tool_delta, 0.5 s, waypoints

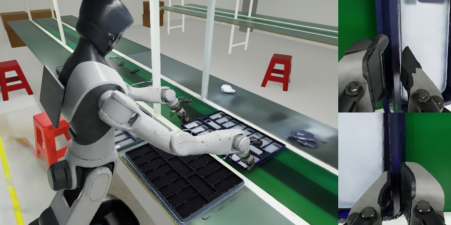R 435 921 1008, 46 86 24, 58 -9 -81, 9. L 128 924 1459, 57 82 1, 54 -37 -76, 10. Camera 957, 0 50 86, 100 0 0

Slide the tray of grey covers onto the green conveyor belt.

R488497517500504500491 L491491515499504501490
